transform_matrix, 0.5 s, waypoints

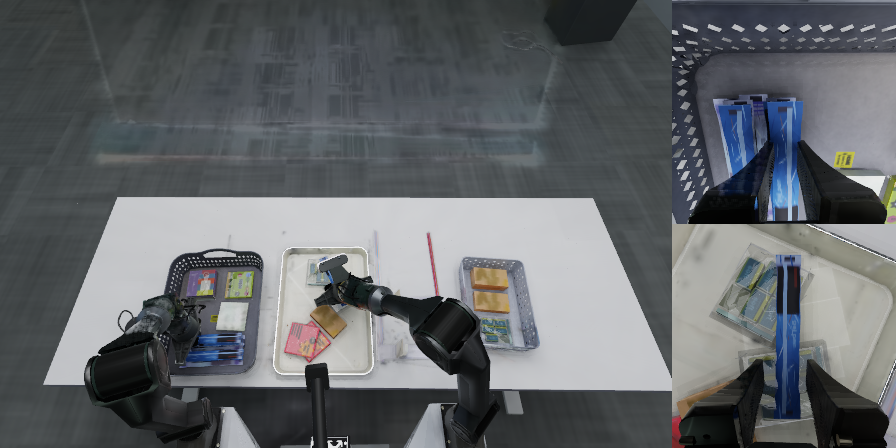R 333 -22 34, 41 17 -90, 39 -92 1, 37. L 202 357 41, 1 2 -100, 100 2 1, 19. Camera -84 -18 1031, 54 0 -84, -1 -100 -1
right matrix: 0.824 0.395 0.407 0.333 0.359 -0.919 0.165 -0.022 0.439 0.010 -0.898 0.034; gripper: 0.037
left matrix: -0.024 1.000 0.005 0.202 1.000 0.024 0.016 0.357 0.015 0.006 -1.000 0.041; gripper: 0.019

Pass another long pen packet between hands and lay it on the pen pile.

right matrix: 0.828 0.399 0.395 0.330 0.367 -0.917 0.158 -0.026 0.425 0.014 -0.905 0.025; gripper: 0.038
left matrix: -0.031 1.000 0.000 0.198 1.000 0.031 0.005 0.354 0.005 0.000 -1.000 0.038; gripper: 0.006
